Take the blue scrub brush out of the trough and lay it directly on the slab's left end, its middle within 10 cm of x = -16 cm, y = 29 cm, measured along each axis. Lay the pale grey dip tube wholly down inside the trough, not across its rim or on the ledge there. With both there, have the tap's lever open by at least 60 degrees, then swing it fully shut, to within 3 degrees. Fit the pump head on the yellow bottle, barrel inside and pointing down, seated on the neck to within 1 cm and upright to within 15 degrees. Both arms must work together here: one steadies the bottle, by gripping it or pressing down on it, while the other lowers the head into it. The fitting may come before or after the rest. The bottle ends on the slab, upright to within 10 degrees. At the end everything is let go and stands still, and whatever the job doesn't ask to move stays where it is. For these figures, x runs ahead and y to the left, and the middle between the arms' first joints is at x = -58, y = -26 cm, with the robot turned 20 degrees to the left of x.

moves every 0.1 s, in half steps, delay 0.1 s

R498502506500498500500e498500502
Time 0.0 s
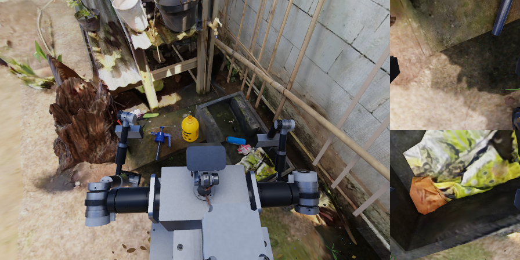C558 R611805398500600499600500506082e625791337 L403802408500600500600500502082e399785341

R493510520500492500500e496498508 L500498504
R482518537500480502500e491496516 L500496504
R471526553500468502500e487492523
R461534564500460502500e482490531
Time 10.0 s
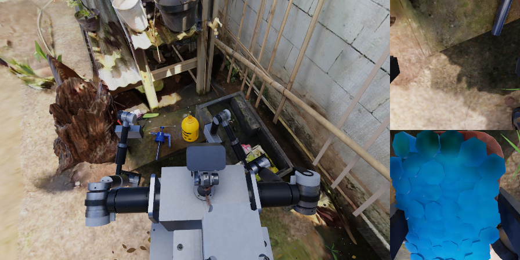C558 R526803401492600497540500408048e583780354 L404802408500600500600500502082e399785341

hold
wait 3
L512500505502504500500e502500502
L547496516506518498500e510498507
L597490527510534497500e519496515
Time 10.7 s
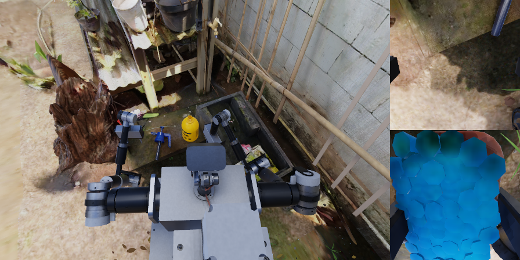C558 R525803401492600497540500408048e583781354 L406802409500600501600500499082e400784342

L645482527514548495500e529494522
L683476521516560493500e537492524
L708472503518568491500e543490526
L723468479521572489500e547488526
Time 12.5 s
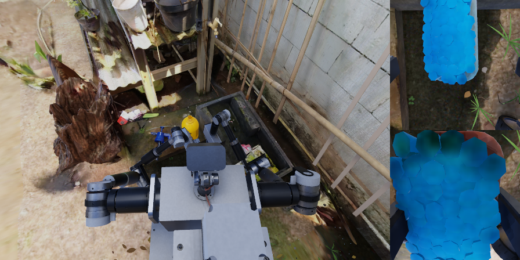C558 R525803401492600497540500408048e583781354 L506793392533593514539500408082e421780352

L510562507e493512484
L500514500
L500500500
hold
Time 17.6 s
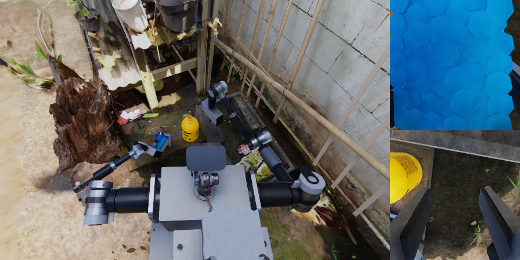C558 R528774429505600504557500418032e581752381 L432837409527591532588490453049e352772320

L347478510510476503490e404406451
L371472509510482503490e422410460
L402470507508488502490e441424471
L430476504506492502490e461442480
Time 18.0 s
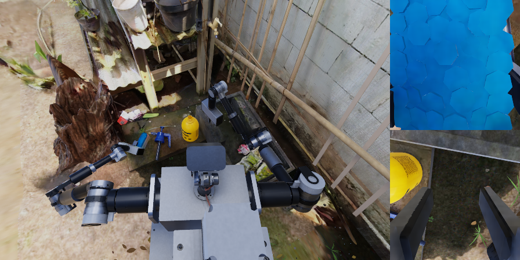C558 R528774429505600504557500418032e581752381 L403832412521588543594494468049e334755310

L460484504504494500490e477464489
L484494499e490486495
hold
hold
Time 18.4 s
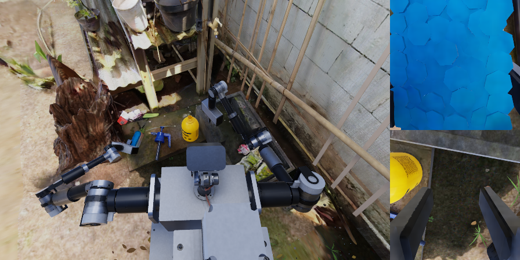C558 R528774429505600504558500418032e581752381 L396829412519587545596495471049e329748308

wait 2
L498520504e506512498
L495568512e524542495
L495622512e545574488
L502650500e557588483
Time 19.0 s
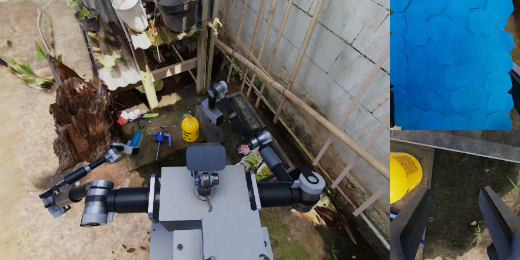C558 R528774429505600504558500418032e581752381 L395838415519587546596495471049e332753307

L509644486e557578481
L509600482e541552484
L507542490e518522493
L502510496
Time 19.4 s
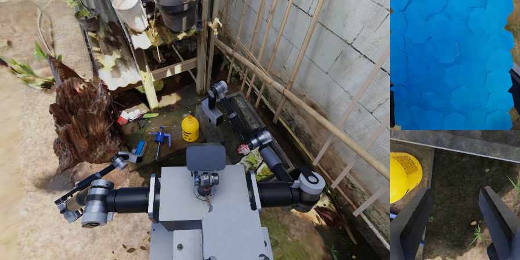C558 R528774429505600504558500418032e581752381 L396863412519587545596494471049e341766304

hold
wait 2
L500506500
L500512500
L502512500
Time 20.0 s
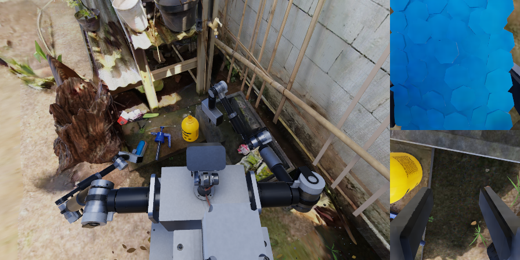C558 R528774429505600504558500418032e581752381 L396864412519587545596494471049e342767304

L500514500
L500508500500500500524
L500502500500500500524
L502500500500500500515
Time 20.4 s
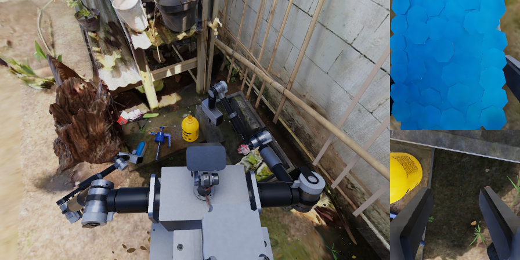C558 R528774429505600504558500418032e581752381 L396866412519587545596494471065e343768304

hold
hold
hold
L500466500
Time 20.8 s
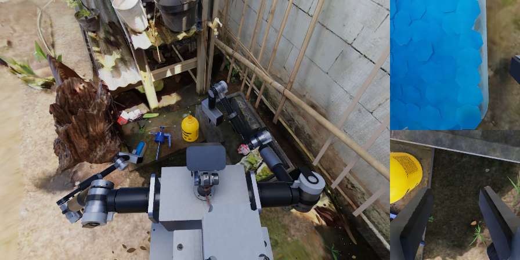C558 R528774429505600504558500418032e581752381 L396866412519587546596494471073e342768304

L500432500
L503412516
L506406530
L512414543502502500463
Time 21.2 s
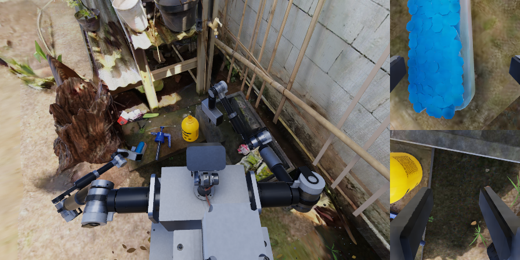C558 R528774429505600504558500418032e581752381 L397852414519587545596494471073e339763306

L514426547502502500463
L507458528502500500486
L503486510
hold
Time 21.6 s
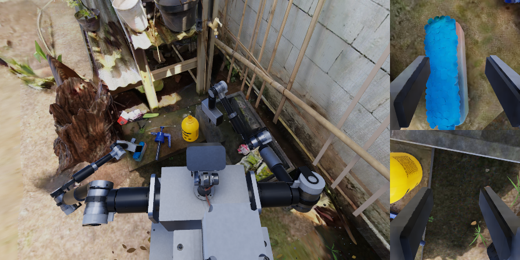C558 R528774429505600504558500418032e581752381 L399839422519586547595495470038e337760312

hold
hold
L497504510e505504510
L494514538496500504500e520512533
L494520572494502508500e539522566
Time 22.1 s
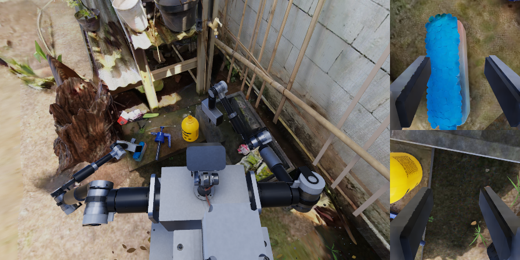C558 R528774429505600504558500418032e581752381 L398841423518587545595495471037e339760314

L505516604496504508500e557522593
L518508621494508506500e568514614
L533494628492510506500e578500626
L546476625494512504500e582484626
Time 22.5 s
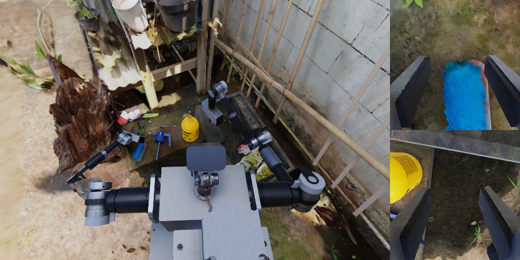C558 R528774429505600504558500418032e581752381 L399845443515591539594499466037e350763333

L552462611496514504500e574472614
L546460584496512504500e561468591
L531470552498508502500e539476556
L513486523e515490521
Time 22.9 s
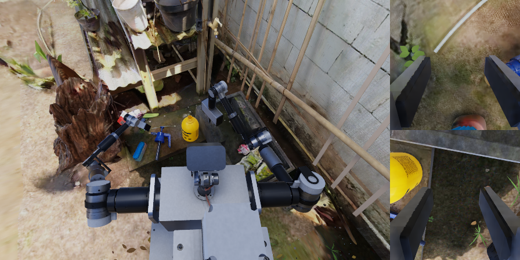C558 R528774429505600504558500418032e581752381 L408839463516593534591500458037e364759353

L504496504
hold
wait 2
L498504508e508502502
L491514524502502500500e524508509
